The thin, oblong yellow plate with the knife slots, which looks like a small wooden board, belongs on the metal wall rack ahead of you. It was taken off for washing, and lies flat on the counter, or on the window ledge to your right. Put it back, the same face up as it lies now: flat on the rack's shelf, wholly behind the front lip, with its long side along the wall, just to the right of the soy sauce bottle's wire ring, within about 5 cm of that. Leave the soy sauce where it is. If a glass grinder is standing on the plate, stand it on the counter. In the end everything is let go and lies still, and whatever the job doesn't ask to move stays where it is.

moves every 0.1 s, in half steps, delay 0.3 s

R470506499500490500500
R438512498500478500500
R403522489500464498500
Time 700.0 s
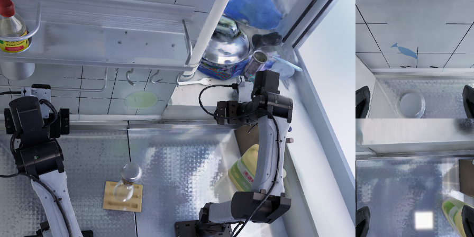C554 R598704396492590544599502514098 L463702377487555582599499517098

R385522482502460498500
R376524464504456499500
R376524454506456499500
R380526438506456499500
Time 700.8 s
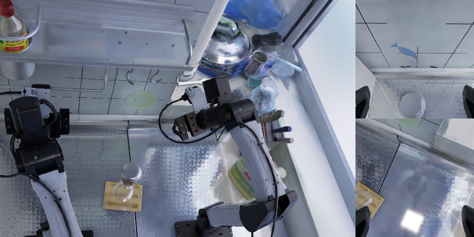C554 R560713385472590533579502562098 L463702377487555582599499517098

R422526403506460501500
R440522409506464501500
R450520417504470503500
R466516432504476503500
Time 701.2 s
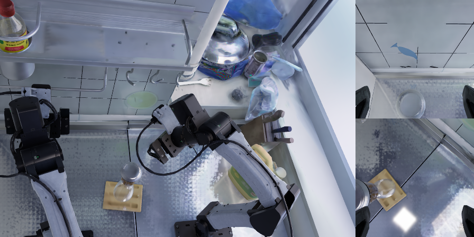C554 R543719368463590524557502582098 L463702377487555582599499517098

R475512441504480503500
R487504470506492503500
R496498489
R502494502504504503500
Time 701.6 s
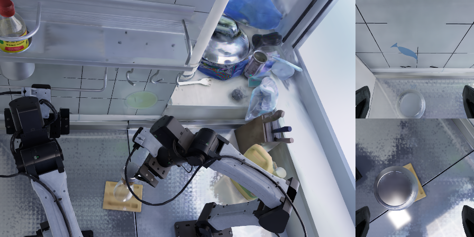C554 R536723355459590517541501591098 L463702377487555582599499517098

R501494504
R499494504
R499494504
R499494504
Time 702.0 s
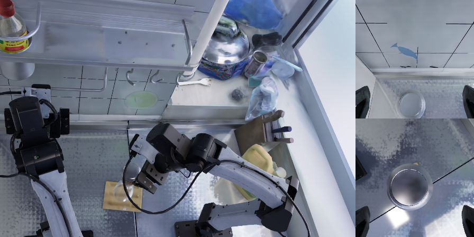C554 R535724352459590516538501593098 L463702377487555582599499517098

R500496502
hold
hold
hold
hold
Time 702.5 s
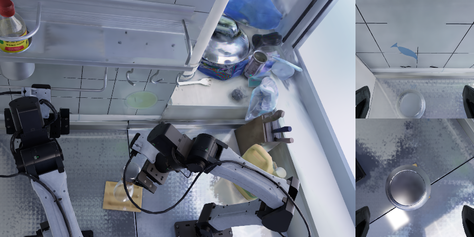C554 R535723352458589518539500592098 L463702377487555582599499517098

R493512495500500500487
R485526492500500500487
R481542491500500498493
R483546495
R488540498
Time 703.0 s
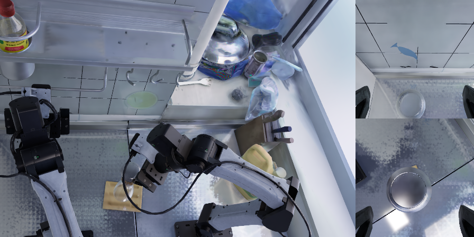C554 R533724352456588518538500592085 L463702377487555582599499517098

R489538502499502496500
R489536504497502495500
R491534505497502493500
R493530505497500493500
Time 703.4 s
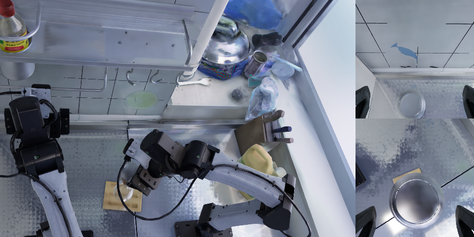C554 R530729351455587519538500592085 L463702377487555582599499517098

R495524503
R495524503
R493524505
R493528505
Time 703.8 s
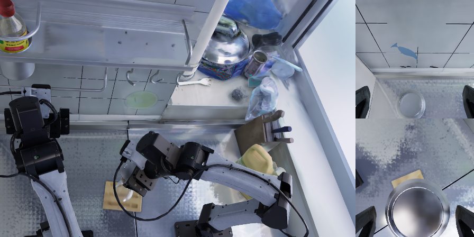C554 R529733352456588519539500592085 L463702377487555582599499517098

R495526503
R500522502
R500516502
R500512502
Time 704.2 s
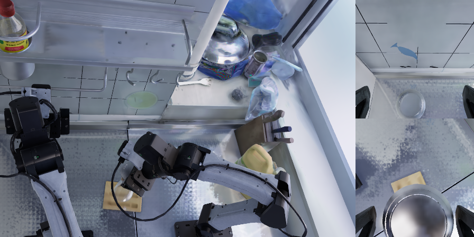C554 R528735352456588519539500592085 L463702377487555582599499517098

R500512502
R500512502
R500510502
R500506502
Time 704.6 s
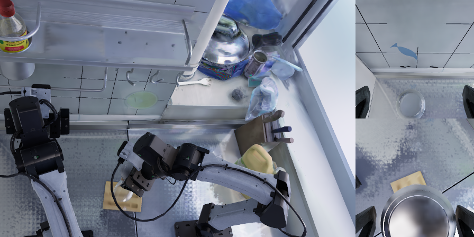C554 R528736352456588518539500592085 L463702377487555582599499517098

hold
hold
hold
R500500500500500500460
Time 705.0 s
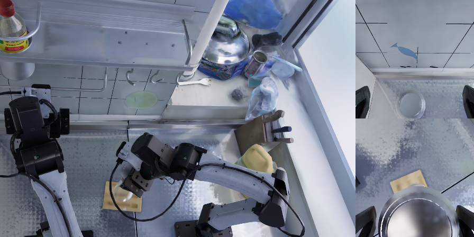C554 R527737352458589518539500592085 L463702377487555582599499517098

R500500500500500500460
R500500500500500500460
R500500500500500500460
R500500500500500500460
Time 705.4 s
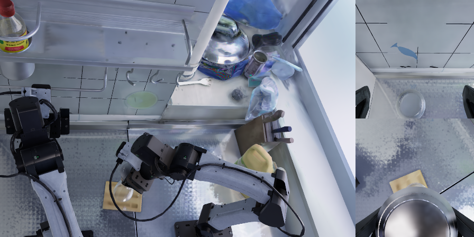C554 R527737352458589518539500592062 L463702377487555582599499517098

R500500500500500500460
hold
hold
hold
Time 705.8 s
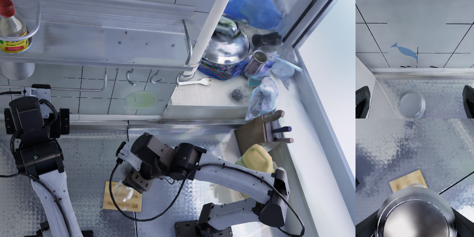C554 R527737352458589518539500592061 L463702377487555582599499517098

hold
R505480507
R512462514500498500490
R521454544500510502490
R523448571503520507490
R529450596507536509490
R534450607508544511490
R545456609508548511490
R554460608509552509490
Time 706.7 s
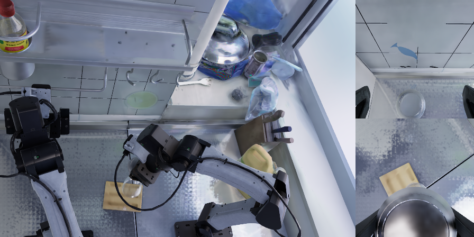C554 R535736361464591520549500587061 L463702377487555582599499517098

R555462602509550509490
R554462596511548508490
R543468584513538508490
R533474574513528510490
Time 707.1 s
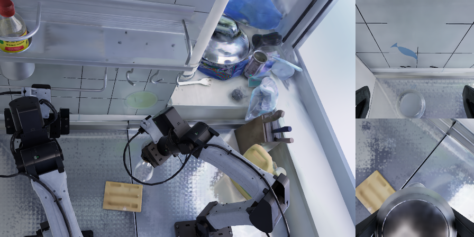C554 R545737377471592528570500571061 L463702377487555582599499517098

R519484556513516510490
R510498538509506506490
R503506519506500503490
R501510508
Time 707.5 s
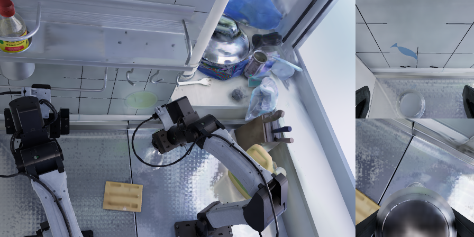C554 R553737389475590535582500557061 L463702377487555582599499517098

R499504504
R502504500
R504504499
R504504499
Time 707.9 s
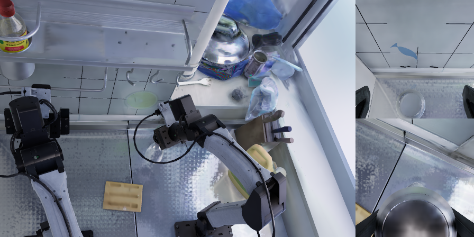C554 R552738391474589538582499557061 L463702377487555582599499517098

R505504497
R503504496
R503504496
R502504498
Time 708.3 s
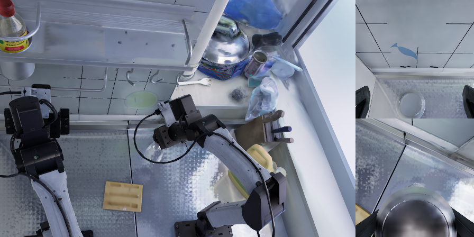C554 R552738392474589538582500557061 L463702377487555582599499517098

R502504498
R502504498
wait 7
R500502498500500500537
R500502498500500500537
R500498500500500500529
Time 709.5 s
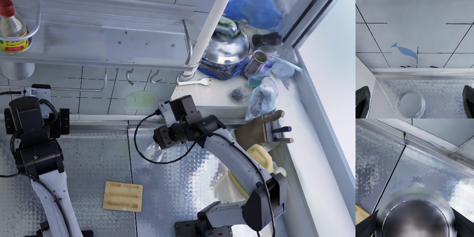C554 R553738391474589538582500557061 L463702377487555582599499517098

R492482509505502505500
R492480509505502505500
R492482509505502505500
R492482509505502505500
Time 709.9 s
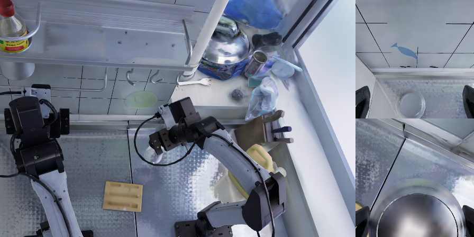C554 R554741390475590536582499558097 L463702377487555582599499517098

R495474505505500505500
R498468502505500505500
R506454491
R513442482
R513428482505502505500
R513426484507502505500
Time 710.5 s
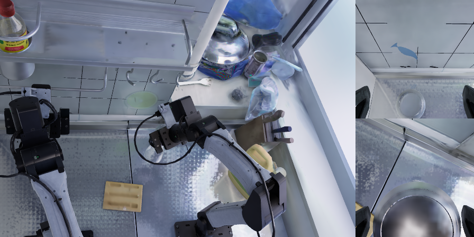C554 R554739390475590536582499558097 L463702377487555582599499517098

R491448454504482503500
R469466426502462500500
R448482393500438498500
R439488375500422498500
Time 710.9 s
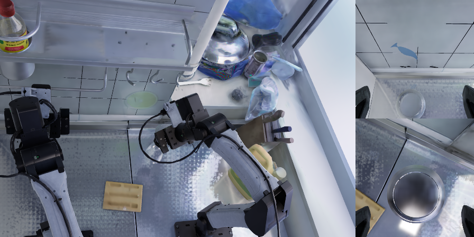C554 R556730386475590536581499558097 L463702377487555582599499517098

R450506370499414496500
R464528373495410493500
R477582403494420489500
R483626430492428489500
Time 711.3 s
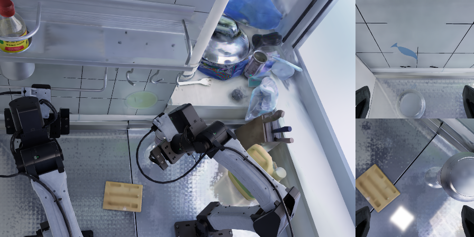C554 R548727370467590527560498580097 L463702377487555582599499517098

R487648453493442491500
R490650460493450491500
R498638459493458493500
R508624461493466493500
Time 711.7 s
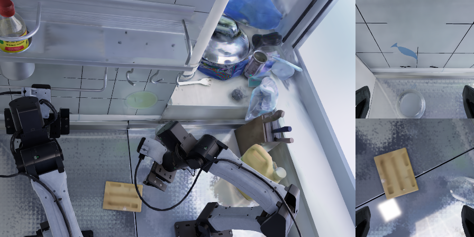C554 R543742358461592512523497597097 L463702377487555582599499517098

R514602462493472495500
R516586462493478495500
R513558468493484495500
R513534472493488495500
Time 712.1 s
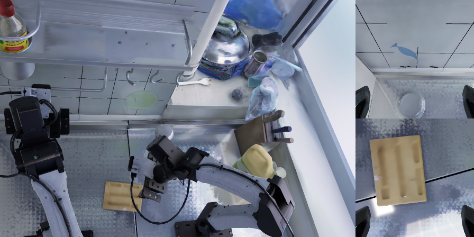C554 R542759355462592506509497600097 L463702377487555582599499517098

R508520477494490497500
R505516479494492499500
R505516479494492499500
R507518479494494497500
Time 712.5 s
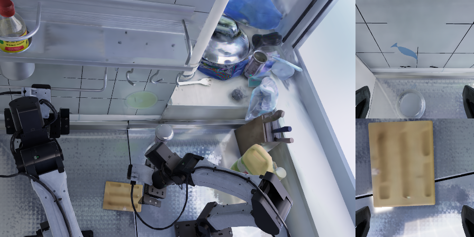C554 R543766354463593504504498600097 L463702377487555582599499517098

R506514485496494497500
R504508490
R501504496
hold
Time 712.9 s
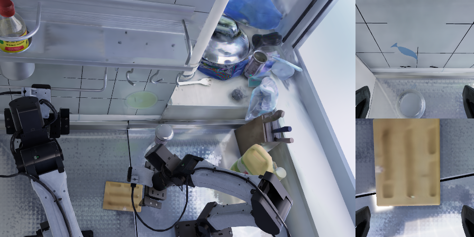C554 R543768352463593501501499600097 L463702377487555582599499517098

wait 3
R484516501492502501500
R469528501488502500500
R470530499484502499500
R478520499486504502500
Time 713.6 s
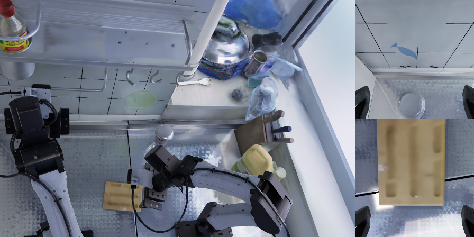C554 R542769351463593500500500600097 L463702377487555582599499517098

R481514503487504504500
R485512506491506505500
R491512505493506503500
R495504505498506502500
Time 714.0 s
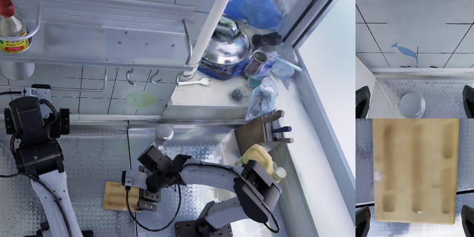C554 R540775350465593492499508600097 L463702377487555582599499517098

R502504500498506500500
R503504496498506500500
R503504494500506500500
R501502492502506500500
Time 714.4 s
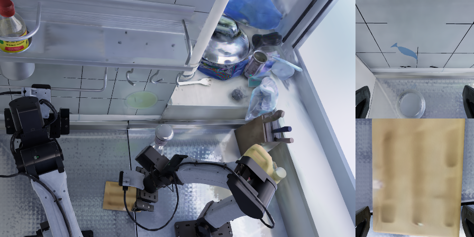C554 R538777350463593491498509600097 L463702377487555582599499517098

R504504490506506499500
R508506491511506498500
R509506495513508496500
R511508498515508496500
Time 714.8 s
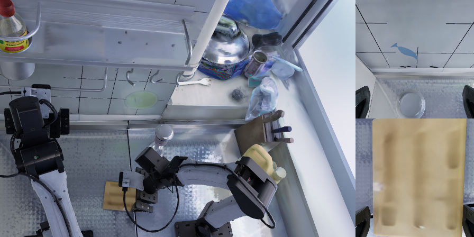C554 R538777349462592492498508600097 L463702377487555582599499517098

R510506502511508496500
R510504504505508495500
R509502506503508496500
R509500506503508496500
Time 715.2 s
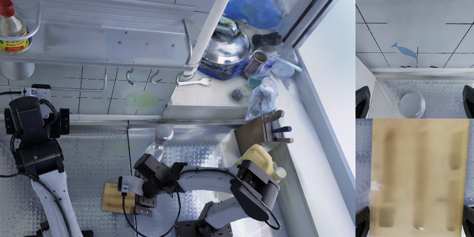C554 R537778348462592498498501600097 L463702377487555582599499517098

R509502506503508496500
R509502506503508496500
R509502506501508496500
R508500503
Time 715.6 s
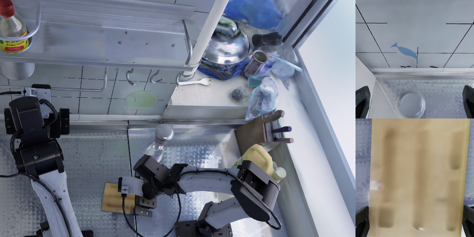C554 R537778348462592499498501600097 L463702377487555582599499517098

R506500503
R504500503
hold
hold
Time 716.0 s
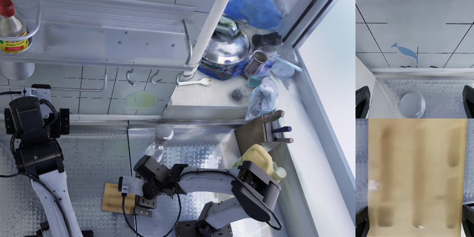C554 R538778348463593500501501600097 L463702377487555582599499517098

R502500502500500500460
R500500502500500500460
R500500500500498500460
R500500500500498500460
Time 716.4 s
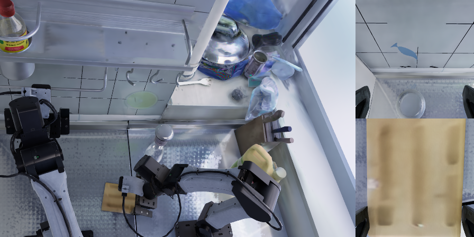C554 R538778348463593500502500600095 L463702377487555582599499517098

R500500500500498500460
hold
hold
hold
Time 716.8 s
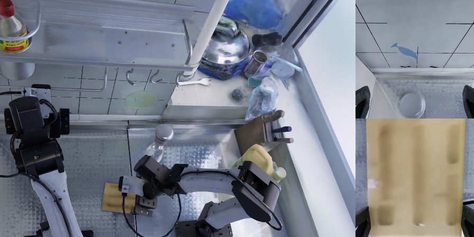C554 R538778348463593500502500600094 L463702377487555582599499517098

hold
R498466500502498502490 L500500500500500500460
R498432500 L500500500500500500460
R489384506500502500490 L524498500502514512460
R469348519502506502490 L546498501504528527477
R457322530505518507490 L576496496509546544488
R462318532507530505490 L590494492515556557500
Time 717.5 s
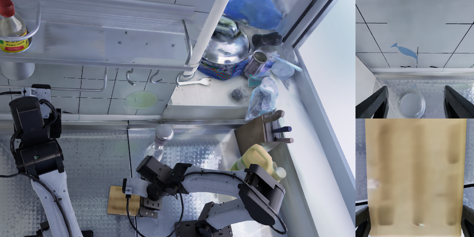C554 R544775345471596497501504600094 L463702377487555582599499516054

R470318534511544508490 L596494485520560566500
R472320534515554510490 L596498481521562570500
R479326533516562515490 L591500474525560573500
R484332536517568519490 L588500467529560573500
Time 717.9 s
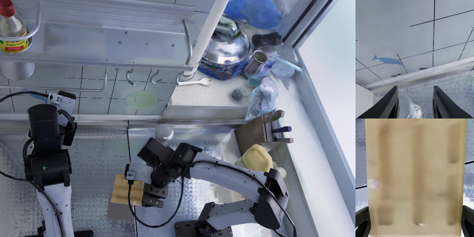C554 R544750347479598497510505599094 L476701376498548588598519492037

R486352536517568523490 L585504463535558574500
R488366535516566525490 L582502458539556573500
R489390529514560525490 L577502451546554570500
R490404527512552524490 L573502449550552569500
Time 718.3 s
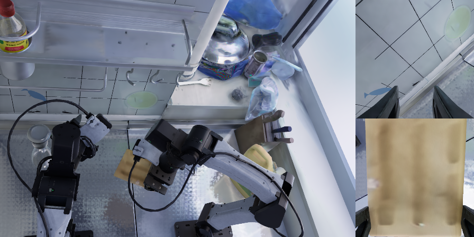C554 R543720351476596511540499592094 L496700370520534592573557463037

R491438521509538518490 L568506444554550565500
R489460517508524513490 L564506441559548564500
R490478511505514509490 L554508442560542556500
R489480508505508509490 L548506443561538550500
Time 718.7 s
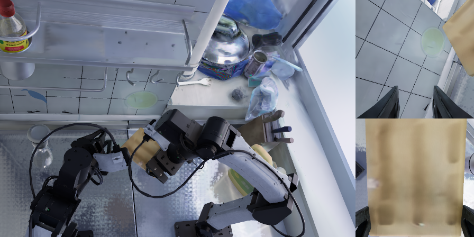C554 R544707353473594521559499581094 L509701362539521590541583462037

R489480506505506509490 L536508451556530541500
R489478506505504509490 L527506458551524534500
R491482505505502509490 L524506490533512523500
R493490503503502505490 L527504519520504515500
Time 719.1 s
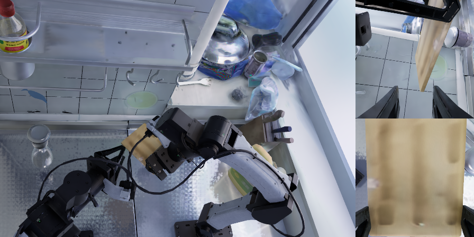C554 R544705354473593524564499577094 L521702351562505578507599487037

R493494503 L529508533509500509500
R496496501 L531518533500500510500
R498498502 L526516524499502506500
L521508518
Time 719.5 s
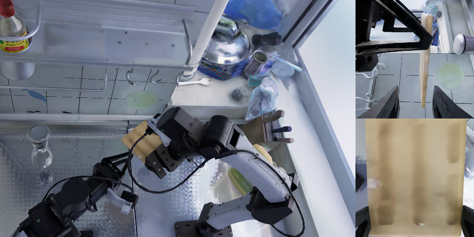C554 R543704355471592526565499576094 L525701351565498576499600503037

L513510510
L507508505
L506506501
L506504501
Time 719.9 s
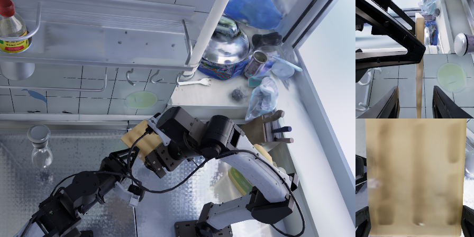C554 R542703355471592527566499575094 L528702354565500576498600503037

L506506501
L506506501
L504506501
L502504500
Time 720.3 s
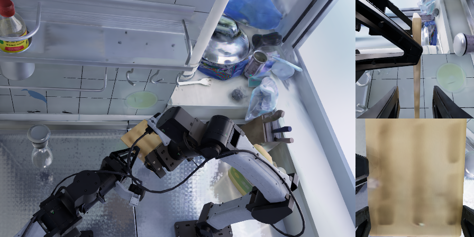C554 R542703355471592527566499575094 L528702355565500576497600503037

hold
hold
hold
hold
